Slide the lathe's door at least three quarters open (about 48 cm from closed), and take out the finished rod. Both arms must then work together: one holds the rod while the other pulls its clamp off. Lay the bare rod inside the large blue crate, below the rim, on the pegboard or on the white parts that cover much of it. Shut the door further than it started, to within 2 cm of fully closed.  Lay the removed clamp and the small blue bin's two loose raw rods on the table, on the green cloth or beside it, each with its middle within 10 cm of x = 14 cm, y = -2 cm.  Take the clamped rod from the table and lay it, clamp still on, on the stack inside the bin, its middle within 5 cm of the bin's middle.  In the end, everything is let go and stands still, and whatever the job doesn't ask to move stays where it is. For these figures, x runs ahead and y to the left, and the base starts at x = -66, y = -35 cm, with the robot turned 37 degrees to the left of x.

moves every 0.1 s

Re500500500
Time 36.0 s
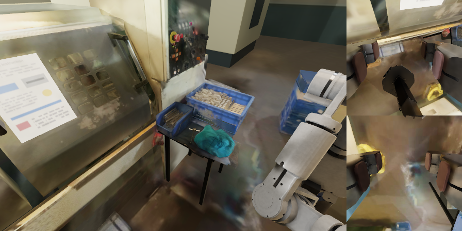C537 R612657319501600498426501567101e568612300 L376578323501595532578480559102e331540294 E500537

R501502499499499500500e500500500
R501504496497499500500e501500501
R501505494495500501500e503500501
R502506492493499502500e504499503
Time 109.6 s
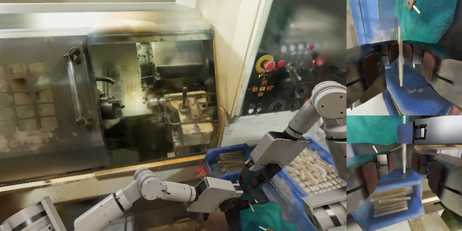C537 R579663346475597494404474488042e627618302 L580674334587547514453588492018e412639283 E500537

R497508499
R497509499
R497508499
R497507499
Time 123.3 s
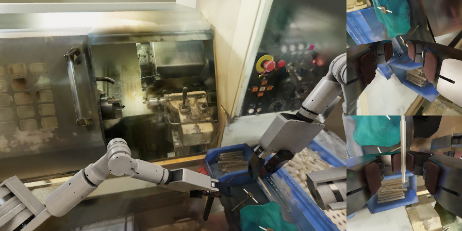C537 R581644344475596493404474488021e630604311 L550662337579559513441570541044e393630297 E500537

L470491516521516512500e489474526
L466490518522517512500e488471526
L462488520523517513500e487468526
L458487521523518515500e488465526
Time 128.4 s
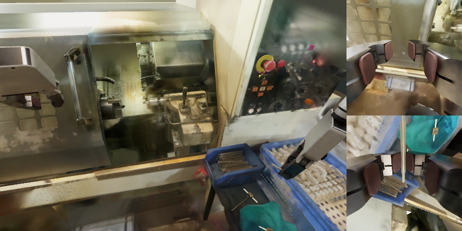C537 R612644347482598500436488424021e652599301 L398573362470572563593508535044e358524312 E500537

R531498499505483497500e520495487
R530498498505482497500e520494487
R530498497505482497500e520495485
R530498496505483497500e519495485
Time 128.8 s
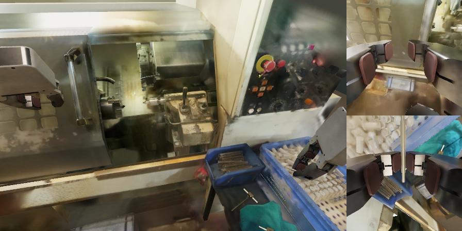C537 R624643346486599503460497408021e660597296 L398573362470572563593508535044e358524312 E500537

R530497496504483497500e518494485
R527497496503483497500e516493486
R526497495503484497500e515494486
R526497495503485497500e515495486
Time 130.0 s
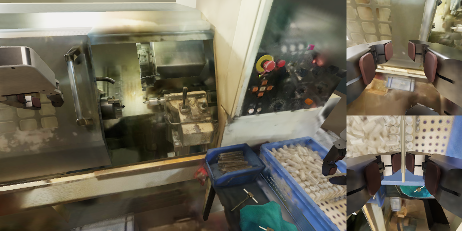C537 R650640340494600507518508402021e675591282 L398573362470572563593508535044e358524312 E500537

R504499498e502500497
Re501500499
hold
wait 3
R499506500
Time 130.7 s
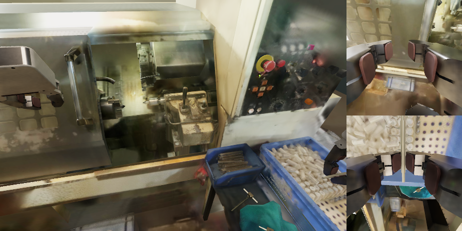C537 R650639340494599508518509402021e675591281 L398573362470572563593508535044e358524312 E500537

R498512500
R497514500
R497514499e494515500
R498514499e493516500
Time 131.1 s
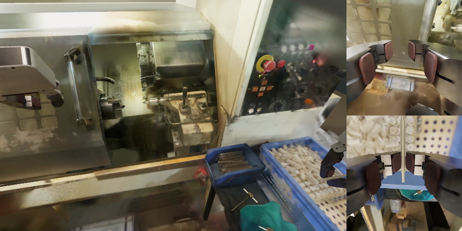C537 R650645340494599508518509402021e674595279 L398573362470572563593508535044e358524312 E500537

R496511500
R497510499
R498513499500499500500
R498514499
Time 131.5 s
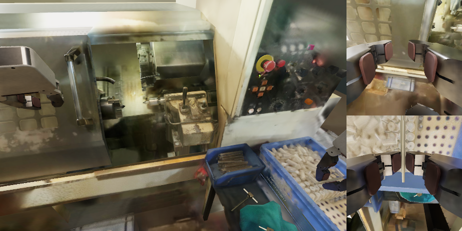C537 R648649340494599508519509402021e674598278 L398573362470572563593508535044e358524312 E500537

R497514499e495512497
R497514499e495512497
R497511499
R499511499
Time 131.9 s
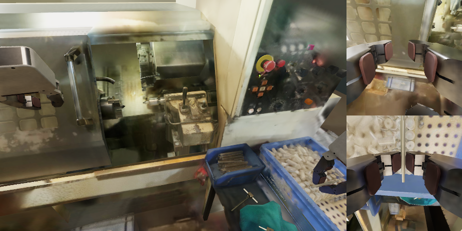C537 R648655340494599508519509402021e673602276 L398573362470572563593508535044e358524312 E500537

R500513500
R500512499
R500509499
R500507500
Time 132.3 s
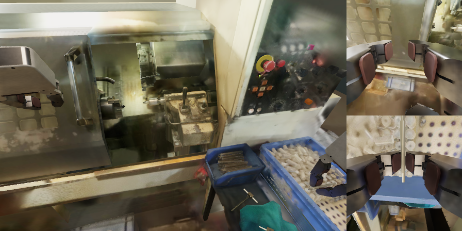C537 R647660340494599508519509402021e673604274 L398573362470572563593508535044e358524312 E500537

R500505500
R500504499
R500503499
Re496505502
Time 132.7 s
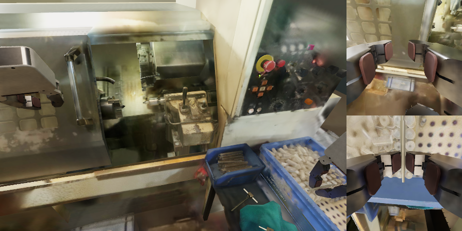C537 R647661340494600508519509402021e673605273 L398573362470572563593508535044e358524312 E500537

Re496504503
R498500501
R499499501500500500505
R500498500500500500505
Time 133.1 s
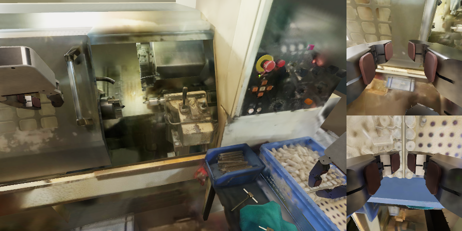C537 R647661340494599508519509402025e672606273 L398573362470572563593508535044e358524312 E500537

hold
R500499500
R500496500
R500493500
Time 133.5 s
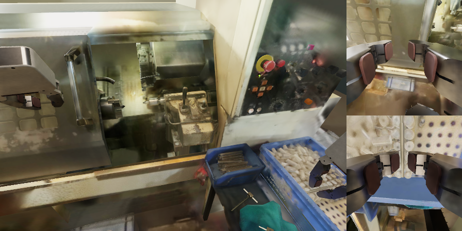C537 R648660340494600507520509402026e672605274 L398573362470572563593508535044e358524312 E500537

R498482501500500500522
R497472500500500500522
R495463502501500500535
R491458503501500500529
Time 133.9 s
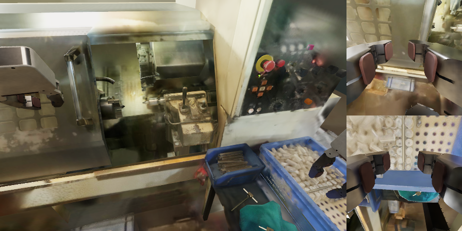C537 R646648339494600507520508402073e671601281 L398573362470572563593508535044e358524312 E500537

R494475503501500500508e491491520
R498493502e495500508
hold
hold
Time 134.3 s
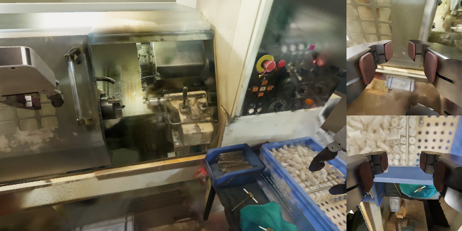C537 R645643340494599509520510402078e669599285 L398573362470572563593508535044e358524312 E500537

hold
R494500501
R488500502
R486500503
R486500502
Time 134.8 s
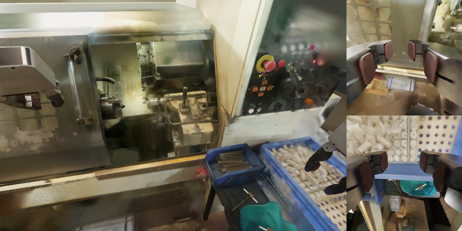C537 R641644340494599508519509402078e667599287 L398573362470572563593508535044e358524312 E500537

R489500502
R489500502
R487500502
R486500502
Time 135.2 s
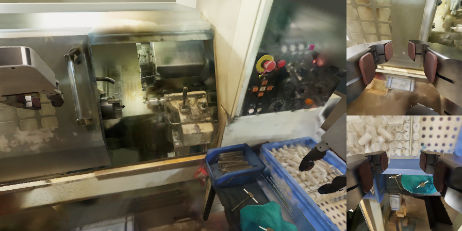C537 R635644341494600508519509402078e664600290 L398573362470572563593508535044e358524312 E500537

R486500502
R486500502
R486500502
R486500502
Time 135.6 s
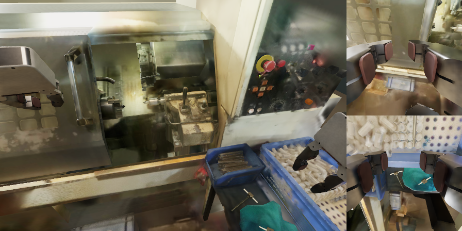C537 R629644342494600508519509402078e661600293 L398573362470572563593508535044e358524312 E500537

R491500502
R490500502
R487500502
R486500502
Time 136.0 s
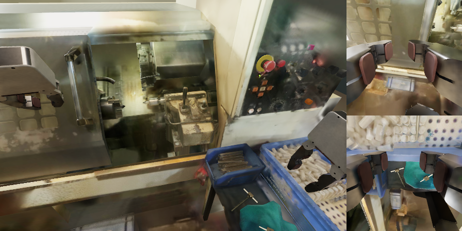C537 R625644343494600508519509402078e659600295 L398573362470572563593508535044e358524312 E500537

R486500502
R486500502
R486500502
R486500502
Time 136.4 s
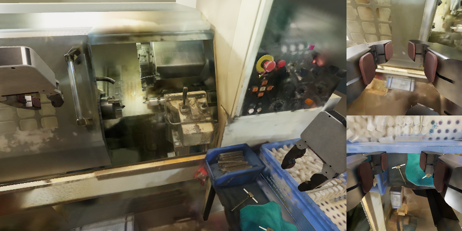C537 R619644344494599508519509402078e655601298 L398573362470572563593508535044e358524312 E500537

R491500501
R491500502e489502507
R488500503e486502510
R485500503500500499500
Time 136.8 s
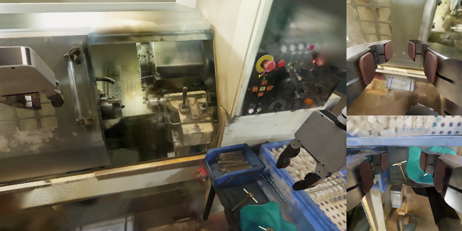C537 R613644344494600508519509402078e651602301 L398573362470572563593508535044e358524312 E500537

R486500503
R486501503500499499500
R486501503
R486500504500500499500
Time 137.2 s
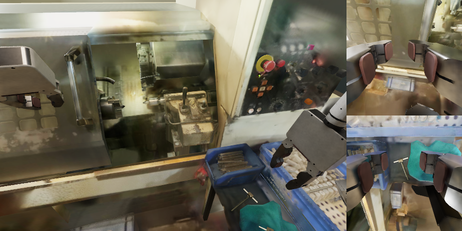C537 R608644346496600508520508402078e646601304 L398573362470572563593508535044e358524312 E500537

R491500503
R490500503500500498500
R488501504
R487501504500500497500
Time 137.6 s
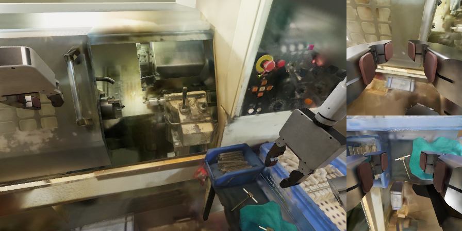C537 R603645347499600508520508402078e641601307 L398573362470572563593508535044e358524312 E500537

R487501504500501497500e479501510
R486501505500500498500e479502509
R485501504500500498500
R486501504500500497500
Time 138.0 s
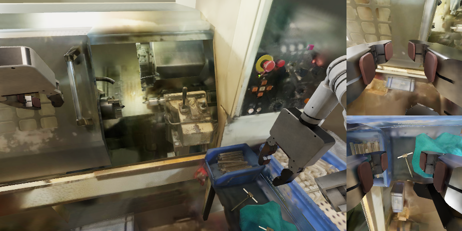C537 R597645349502600508520507402078e634600311 L398573362470572563593508535044e358524312 E500537

R490501503
R491500503500500498500
R488501505500500497500
R486501505
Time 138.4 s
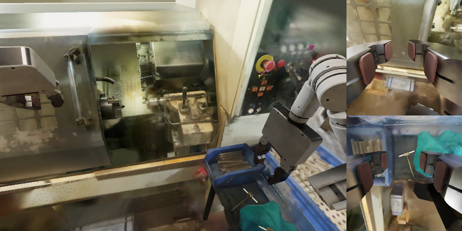C537 R593645351506600508520506402078e629599314 L398573362470572563593508535044e358524312 E500537

R487501505500500497500e478501506
R487501505500501497500e475502506
R484501504500500498500
R486501504500500497500
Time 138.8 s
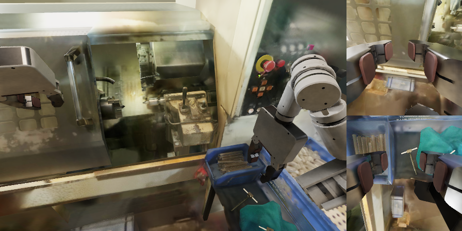C537 R587646353510599508520506402078e621599316 L398573362470572563593508535044e358524312 E500537

R491501503
R491502504500500498500
R489502506500500497500e481500503
R488502507e479500503
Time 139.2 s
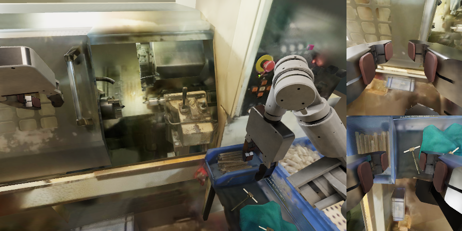C537 R583646356514599508519505402078e615598318 L398573362470572563593508535044e358524312 E500537

R486503506499500498500
R487502506500500497500
R488502506500500497500
R488503506
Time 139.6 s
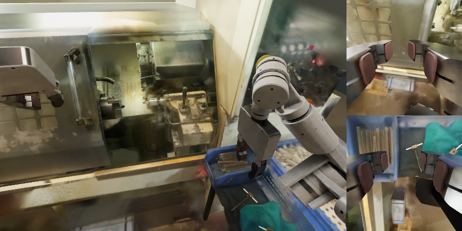C537 R578648358517598507519504402078e608597319 L398573362470572563593508535044e358524312 E500537

R492501504500500499500e484502500
R494502506500500498500e483503499
R490506508
R491506509499500499500
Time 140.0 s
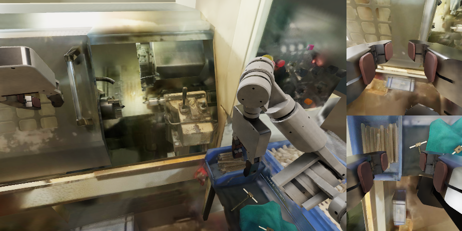C537 R574649361519598507519503402078e603596319 L398573362470572563593508535044e358524312 E500537

R493505510
R493505509500500498500e485500500
R492505509e482501499
R491506509499500499500
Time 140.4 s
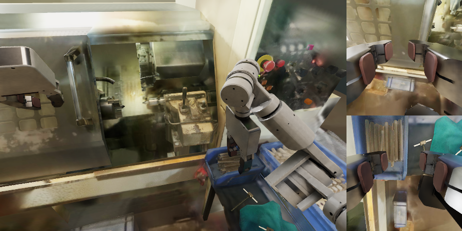C537 R571651366521597507519503402078e598595319 L398573362470572563593508535044e358524311 E500537

R494504506
R497503507
R496505510500500499500
R496506510e488499499
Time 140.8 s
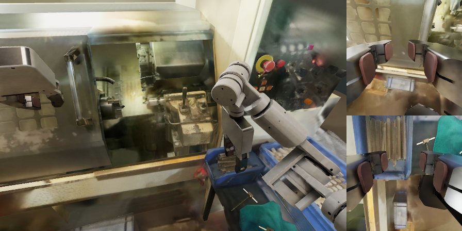C537 R569654369522597506519501402078e596594320 L398573362470572563593508535044e358524311 E500537

R495506509e487500499
R494506508499500499500
R496505508
R497504507
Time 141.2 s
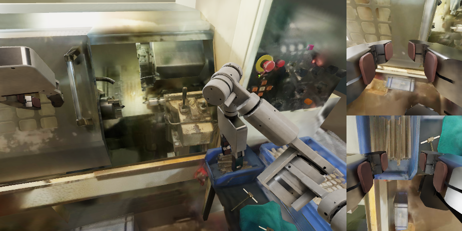C537 R567656372523597505519500402078e592593320 L398573362470572563593508535044e358524311 E500537

R497504506
R497503506
R498502504
R499502504
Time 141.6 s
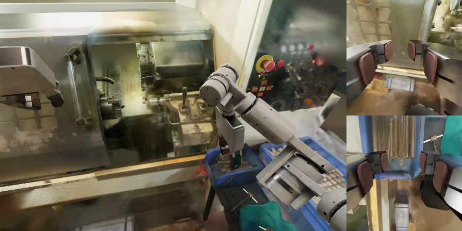C537 R566658375523597505519500402078e591592320 L398573362470572563593508535044e358524311 E500537

R500503505e493500499
R501502505e493501499
R499503503
R500502503
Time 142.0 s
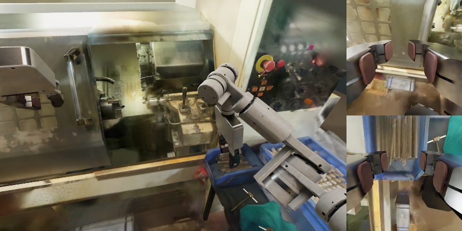C537 R566658377523597505519501402078e589592320 L398573362470572563593508535044e358524311 E500537

R501502503
R500502503
R500501503
R500501502
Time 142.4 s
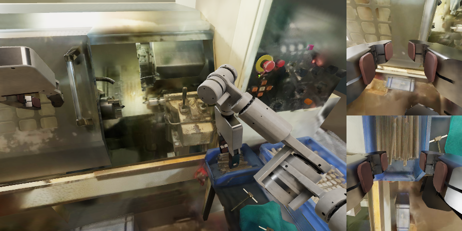C537 R566660378523597505519500402078e589592320 L398573362470572563593508535044e358524311 E500537

R500501502
R500501502
R501501502
R501501502
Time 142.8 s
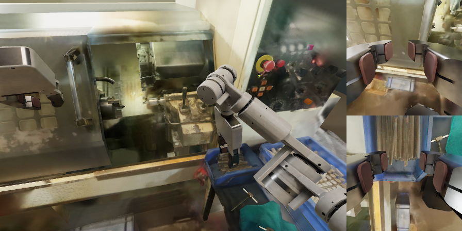C537 R566660379523597505519500402078e589592320 L398573362470572563593508535044e358524311 E500537

R500501502
R500501502
R500501502
R500501502e494500499
